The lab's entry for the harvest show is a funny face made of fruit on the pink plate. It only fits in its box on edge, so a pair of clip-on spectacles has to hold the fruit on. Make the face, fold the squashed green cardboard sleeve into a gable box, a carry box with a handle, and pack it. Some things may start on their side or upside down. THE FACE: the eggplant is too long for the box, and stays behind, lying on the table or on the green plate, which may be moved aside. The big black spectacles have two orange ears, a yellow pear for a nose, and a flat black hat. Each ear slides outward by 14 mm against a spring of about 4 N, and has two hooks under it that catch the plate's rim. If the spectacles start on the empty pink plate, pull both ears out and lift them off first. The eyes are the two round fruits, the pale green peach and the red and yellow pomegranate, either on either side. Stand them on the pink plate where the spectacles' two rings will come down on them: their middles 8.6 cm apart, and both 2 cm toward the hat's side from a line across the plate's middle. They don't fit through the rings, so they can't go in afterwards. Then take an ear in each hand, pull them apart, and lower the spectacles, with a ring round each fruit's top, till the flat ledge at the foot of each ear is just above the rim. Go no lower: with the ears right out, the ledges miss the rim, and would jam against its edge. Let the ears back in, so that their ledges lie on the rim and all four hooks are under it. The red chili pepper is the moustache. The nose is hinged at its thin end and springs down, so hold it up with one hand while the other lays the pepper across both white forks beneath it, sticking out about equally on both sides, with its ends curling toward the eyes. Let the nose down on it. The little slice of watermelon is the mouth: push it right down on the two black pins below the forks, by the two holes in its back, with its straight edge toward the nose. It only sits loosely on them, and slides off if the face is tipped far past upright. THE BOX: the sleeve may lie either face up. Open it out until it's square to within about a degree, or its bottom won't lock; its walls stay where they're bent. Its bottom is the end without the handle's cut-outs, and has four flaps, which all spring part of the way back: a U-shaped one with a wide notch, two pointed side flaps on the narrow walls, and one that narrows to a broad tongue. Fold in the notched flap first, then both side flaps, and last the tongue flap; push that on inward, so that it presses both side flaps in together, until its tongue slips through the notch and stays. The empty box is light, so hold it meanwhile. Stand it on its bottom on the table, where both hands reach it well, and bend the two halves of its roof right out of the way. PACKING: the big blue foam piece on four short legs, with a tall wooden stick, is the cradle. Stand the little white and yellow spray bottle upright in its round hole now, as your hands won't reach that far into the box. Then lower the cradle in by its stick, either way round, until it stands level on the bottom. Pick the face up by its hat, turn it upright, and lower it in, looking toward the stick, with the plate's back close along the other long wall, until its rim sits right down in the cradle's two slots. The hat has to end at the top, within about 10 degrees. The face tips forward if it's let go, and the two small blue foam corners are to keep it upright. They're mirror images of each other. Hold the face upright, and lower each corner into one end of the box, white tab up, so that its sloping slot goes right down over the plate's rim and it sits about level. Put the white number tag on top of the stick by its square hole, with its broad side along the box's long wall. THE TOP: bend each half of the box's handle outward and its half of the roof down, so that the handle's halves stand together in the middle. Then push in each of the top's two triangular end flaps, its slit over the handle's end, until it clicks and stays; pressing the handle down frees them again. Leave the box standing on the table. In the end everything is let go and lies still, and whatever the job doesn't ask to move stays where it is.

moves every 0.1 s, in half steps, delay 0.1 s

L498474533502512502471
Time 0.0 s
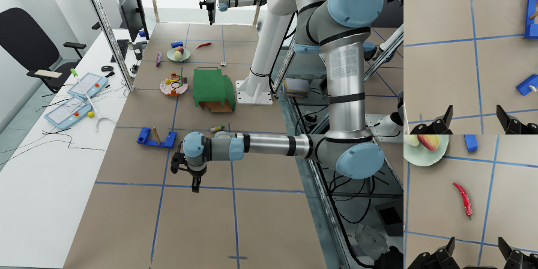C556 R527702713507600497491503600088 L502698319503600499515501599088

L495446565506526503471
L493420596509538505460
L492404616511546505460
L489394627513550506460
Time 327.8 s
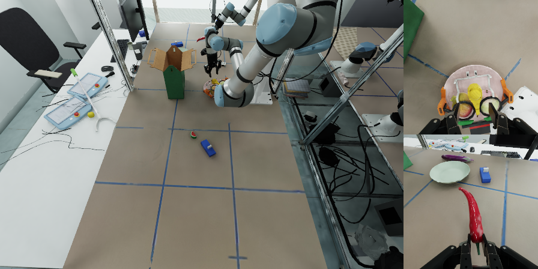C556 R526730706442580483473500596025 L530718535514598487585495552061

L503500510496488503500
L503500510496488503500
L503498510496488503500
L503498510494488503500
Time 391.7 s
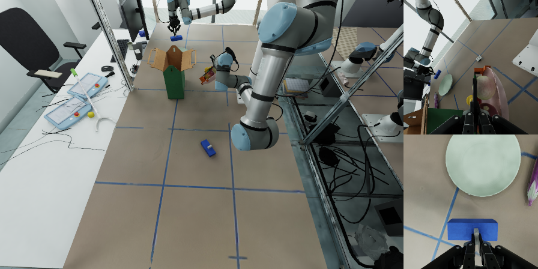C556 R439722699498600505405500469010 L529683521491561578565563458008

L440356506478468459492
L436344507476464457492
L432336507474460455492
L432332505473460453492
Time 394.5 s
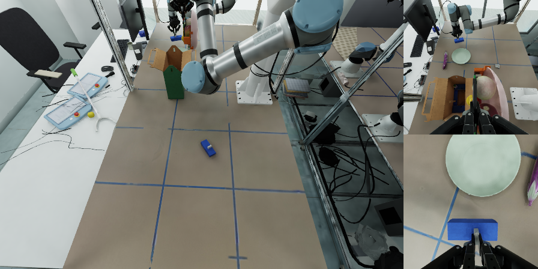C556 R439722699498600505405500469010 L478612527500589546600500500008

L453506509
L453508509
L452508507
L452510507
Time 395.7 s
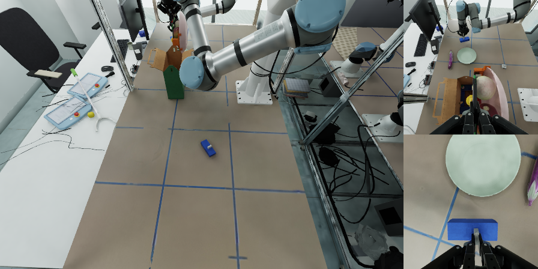C556 R439722699498600505405500469010 L462615530500589545600500500008

L470506504
L470506504
L470506504
L472506504
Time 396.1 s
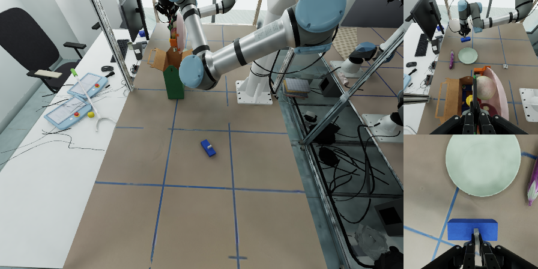C556 R439722699498600505405500469010 L458616530500589545600500500008

L476506503
L478504505
L480504505
L482502504
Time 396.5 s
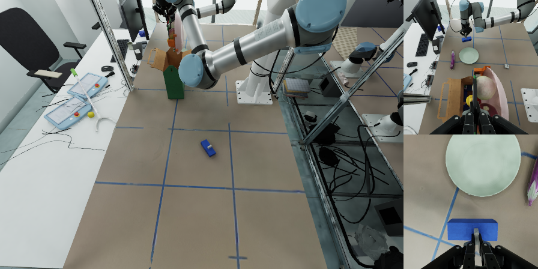C556 R439722699498600505405500469010 L455617531500589545600500500008

L484502502
L486502502
L486502502
L488502502
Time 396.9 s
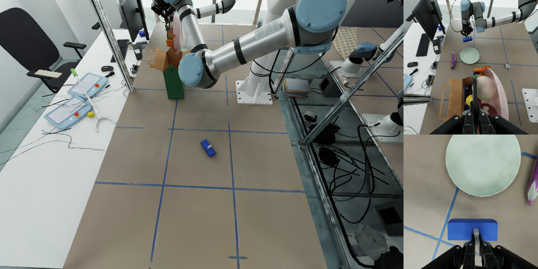C556 R439722699498600505405500469010 L453618531500589545600500500008

L488500502
L490500501
L490500501
L492500501
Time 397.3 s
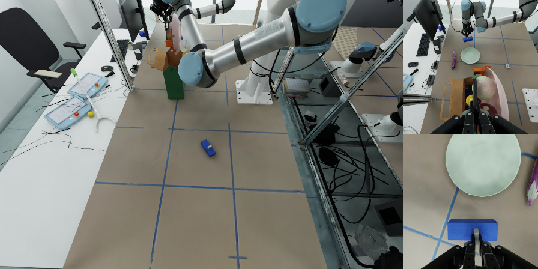C556 R439722699498600505405500469010 L452618531500589545600500500008

L492500501
L492500501
L492500503
L492500503
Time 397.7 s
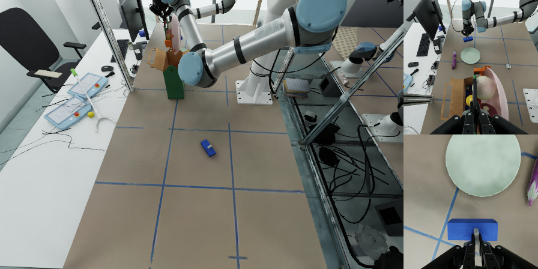C556 R439722699498600505405500469010 L451618531500589545600500500008

L492500503
L492500501
L492500501
L494500501
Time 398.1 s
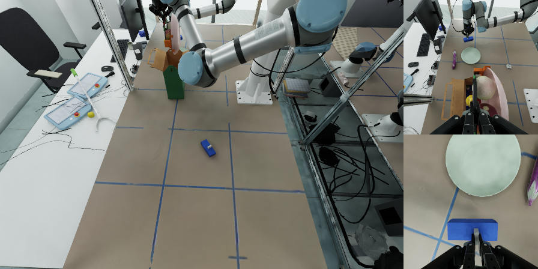C556 R439722699498600505405500469010 L450619531500589545600500500008

L496500501
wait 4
L496510501
L492522503500498500492
L488532504502496502492
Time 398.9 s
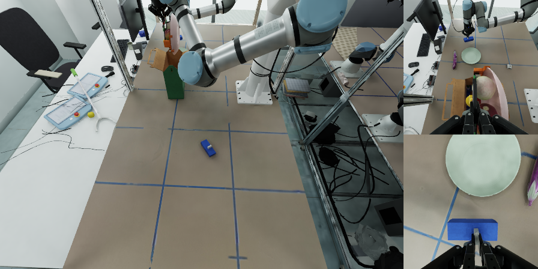C556 R439722699498600505405500469010 L449619531500589545600500500008

L486544504
L490542501
L492542501
L496542501
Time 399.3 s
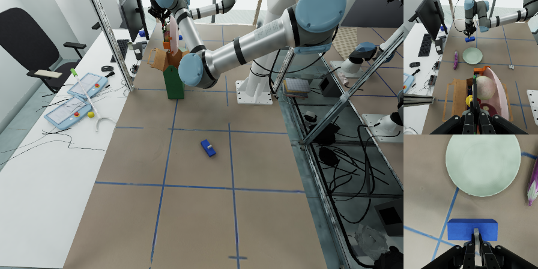C556 R439722699498600505405500469010 L448622532499589546600501501008

L498546500
L500550500
L500554498
L502548498
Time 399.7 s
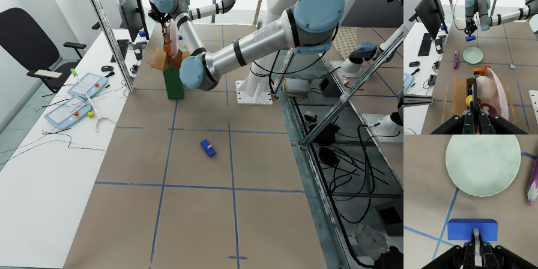C556 R439722699498600505405500469010 L447627532499589546600501502008

L502548498
L502550498
L502552500
L500554500
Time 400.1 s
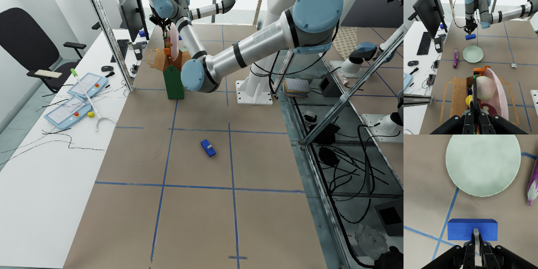C556 R439722699498600505405500469010 L447632532499589546600501502008

L500556500
L500556498
L502556498
L502548498
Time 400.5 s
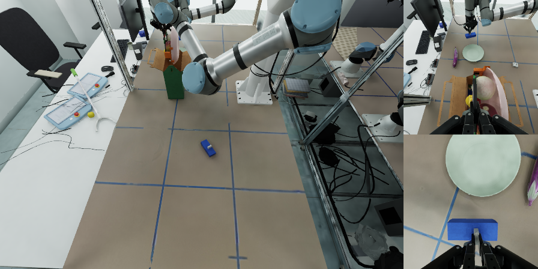C556 R439722699498600505405500469010 L447638532499589546600501502008

L502548498
L502548500
L502552500
L502554500
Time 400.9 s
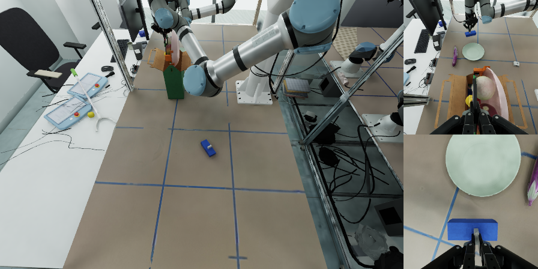C556 R439722699498600505405500469010 L447643532499589546600501502008

L502556498
L502556498
L502558498
L502548498
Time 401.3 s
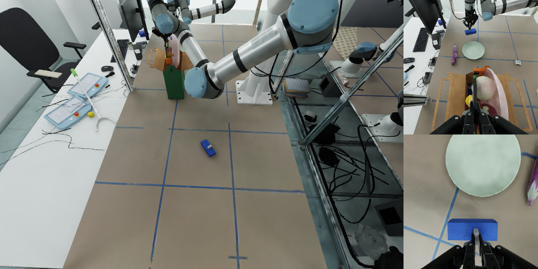C556 R439722699498600505405500469010 L447648532499589546600501502008

L502548500
L502548500
L502552500
L502554498
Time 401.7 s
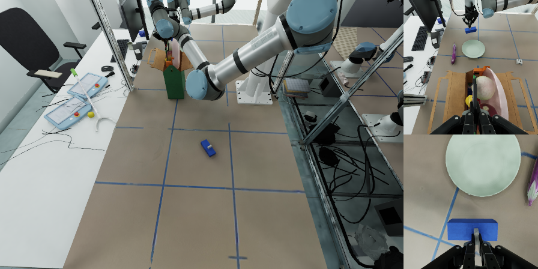C556 R439722699498600505405500469010 L447653532499589546600501502008

L502556498
L502556498
L502556498
L502548498
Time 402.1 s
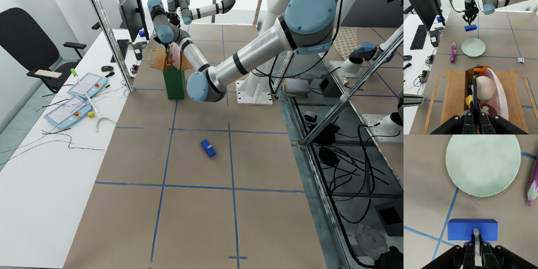C556 R439722699498600505405500469010 L447659532499589546600501502008

L502548500
L502548500
L502552500
L502554498
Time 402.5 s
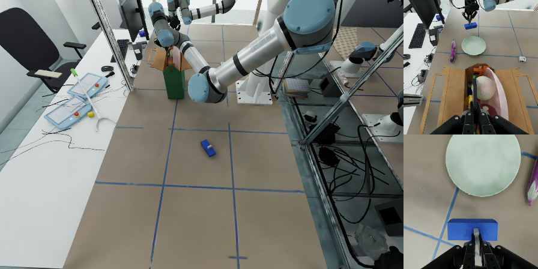C556 R439722699498600505405500469010 L447664532499589546600501502008

L502556498
L502556498
L502554498
L502548498
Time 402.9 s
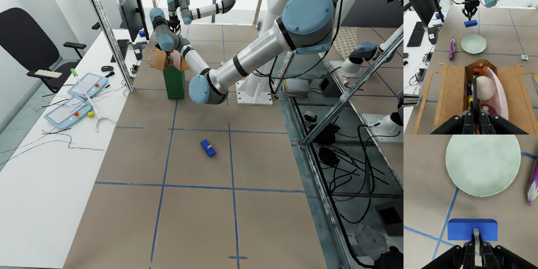C556 R439722699498600505405500469010 L447670532499589546600501502008

L502544498
L502542500
L502540500
L502538500
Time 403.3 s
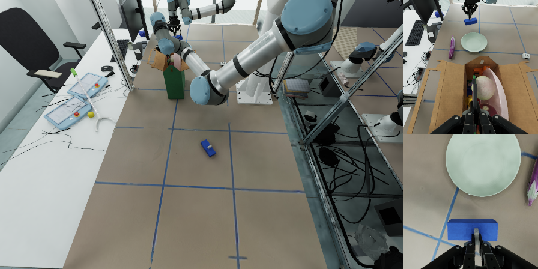C556 R439722699498600505405500469010 L447675532499589546600501502008

L502536498
L504532497
L504530497
L504528497
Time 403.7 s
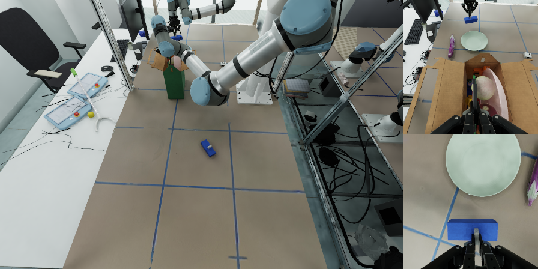C556 R439722699498600505405500469010 L447679532499589546600501502008

L502526498
L502524498
L502522498
L502522500
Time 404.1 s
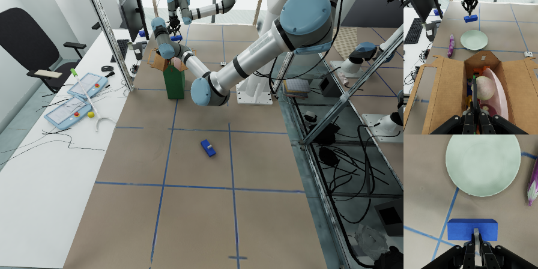C556 R439722699498600505405500469010 L447681532499589546600501502008

L504520499
L504520499
L504518497
L502516498
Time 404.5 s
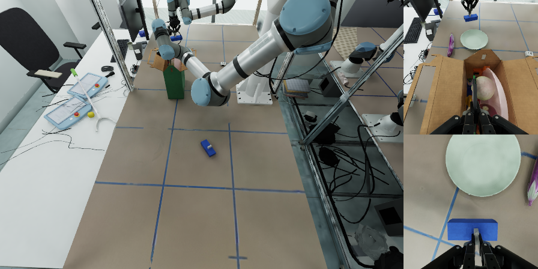C556 R439722699498600505405500469010 L447682532499589546600501502008

L502516498
L502516498
L502516498
L504516497
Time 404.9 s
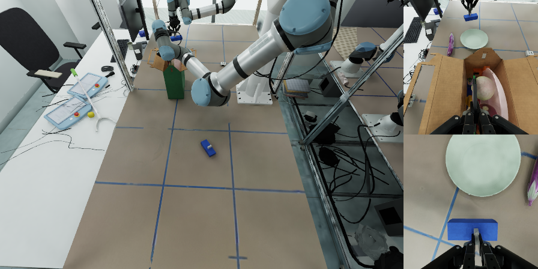C556 R439722699498600505405500469010 L447683532499589546600501502008

L504516497
L504516497
L502516500
L502514500
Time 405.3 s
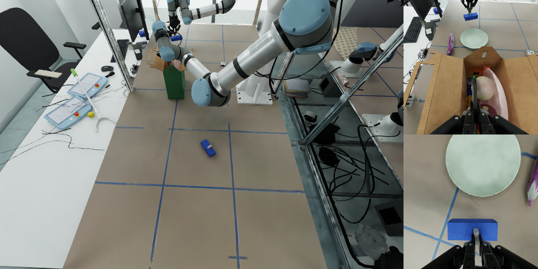C556 R439722699498600505405500469010 L447684532499589546600501502008

L502512500
L502510500
L504508499
L504506499
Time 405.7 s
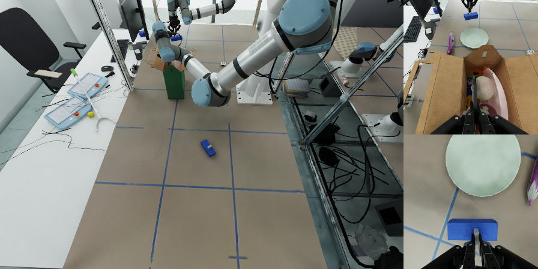C556 R439722699498600505405500469010 L447685532499589546600501502008

L502506498
L502504498
hold
hold
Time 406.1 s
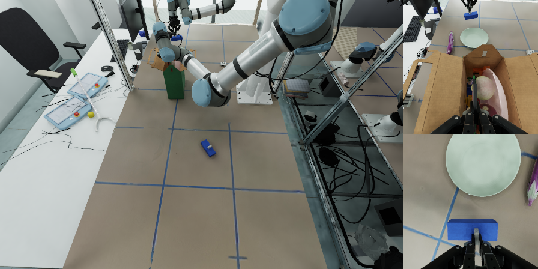C556 R439722699498600505405500469010 L447686532499589546600501502008

L502504498
L502504498
L504506497
L504506497
L504508499
L504506499
L506506499
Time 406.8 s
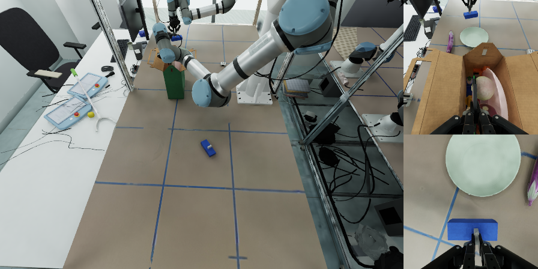C556 R439722699498600505405500469010 L448687532499589546600500502008

L504506499
L504506499
L504506499
L504506499
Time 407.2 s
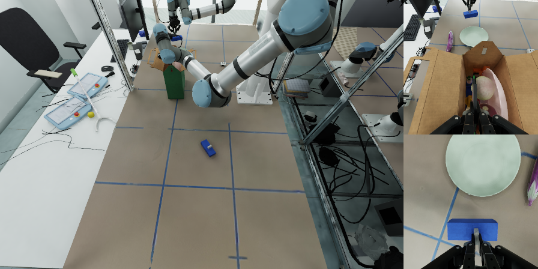C556 R439722699498600505405500469010 L448688532499589546600500502008

L506506499
L506506499
L506506499
L504506501
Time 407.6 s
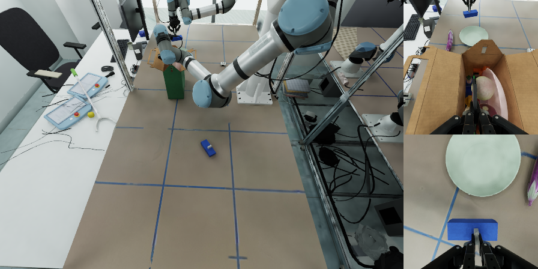C556 R439722699498600505405500469010 L448689531499589546600500502008

L504504499
L504504501
L502506500
L502506500
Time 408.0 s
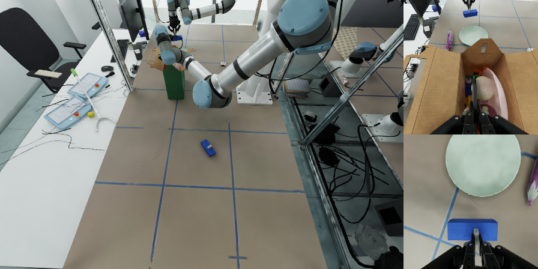C556 R439722699498600505405500469010 L449690532499589546600500502008

L502508500
L502508500
L502510500
L502510500
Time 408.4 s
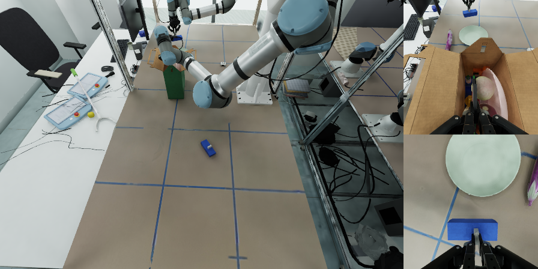C556 R439722699498600505405500469010 L449690532499589546600501502008

L500508500
L500508498
L500508498
L500510498
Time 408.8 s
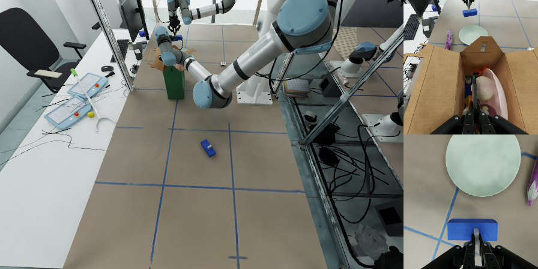C556 R439722699498600505405500469010 L449691532499589546600501502008

L500510498
L500510498
L502510498
L502510498
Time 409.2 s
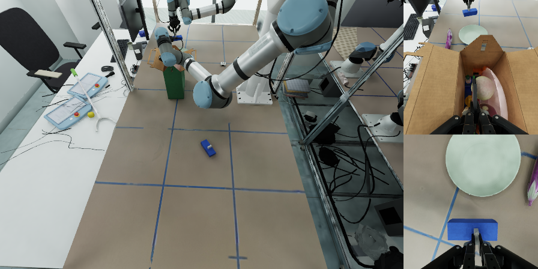C556 R439722699498600505405500469010 L449692532499589546600501502008

L502508498
L500510498
L500510498
L500510498
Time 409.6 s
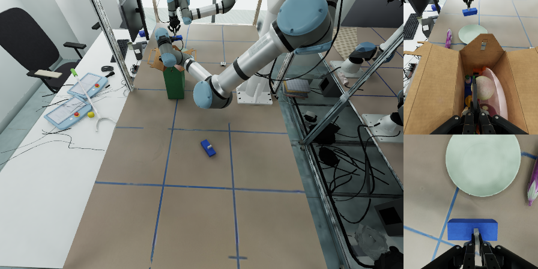C556 R439722699498600505405500469010 L449693532499589546600501502008

L500510498
L500508498
L500510498
L500510498
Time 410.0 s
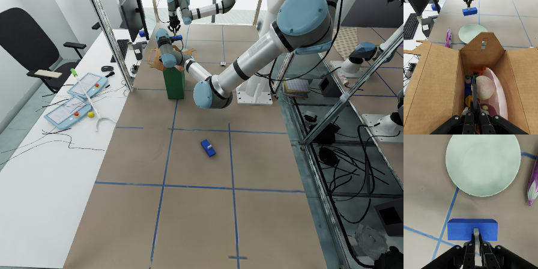C556 R439722699498600505405500469010 L449694532499589546600501502008

L500510498
L500510498
L500508498
L500510498
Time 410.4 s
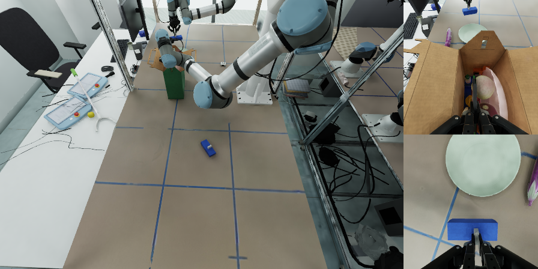C556 R439722699498600505405500469010 L449695532499589546600501502008

L500508498
L500508498
L500508498
L500508498
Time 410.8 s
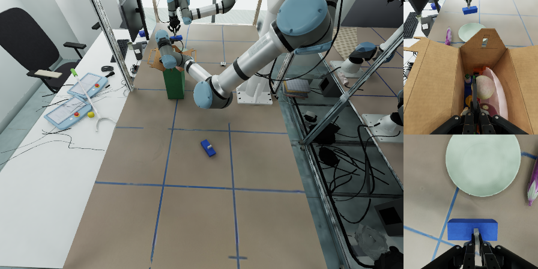C556 R439722699498600505405500469010 L449696532499589546600501502008

L500506498
L500504498
L502504498
L502504498
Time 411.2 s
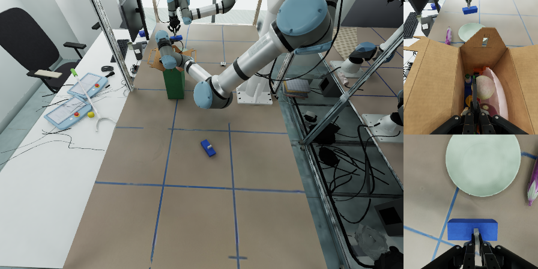C556 R439722699498600505405500469010 L449696532499589546600501502008

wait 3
R504470473498516500491
R507440445498532500491
R509410416498548502491
R512392399498558502491
R513382391498564502491
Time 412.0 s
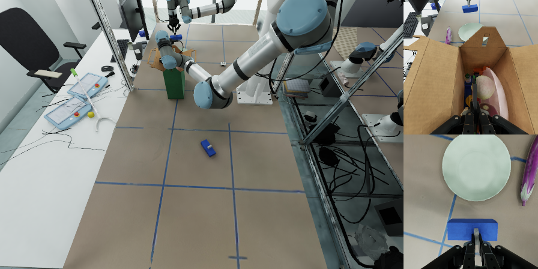C556 R440717693499600505402500479010 L449696532499589546600501502008

R515376387496566503491
R514374383496566503491
R514372381496568503491
R514372381496568503491
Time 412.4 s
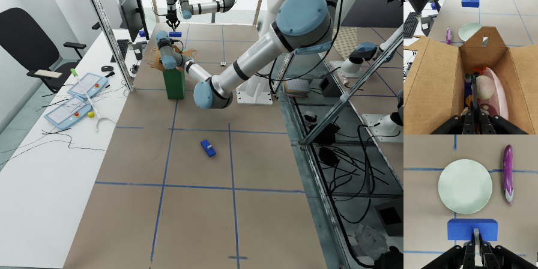C556 R442703680499600504400499506010 L449696532499589546600501502008

R514372381498568502491
R512372381498568502491
R512372381498568502491
R512372381498568502491
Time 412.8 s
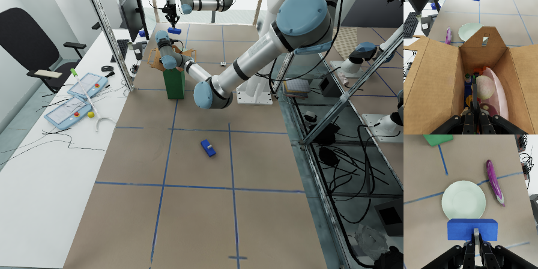C556 R443688665500600504406498534010 L449696532499589546600501502008

R514372381496568503491
R514372381496568503491
R514372381496568503491
R514372381496568503491
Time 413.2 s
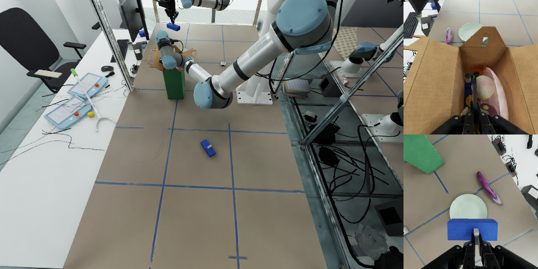C556 R445673651500600503419498559010 L449696532499589546600501502008

R514372381496568503491
R514372381498568502491
R514372381498568502491
R510402410498550500491
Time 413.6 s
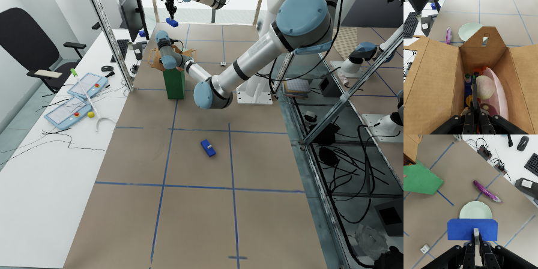C556 R446657637499600502439498579010 L449696532499589546600501502008

R508432438498534500491
R505460465498520500491
R502478484500510500491
R501488492
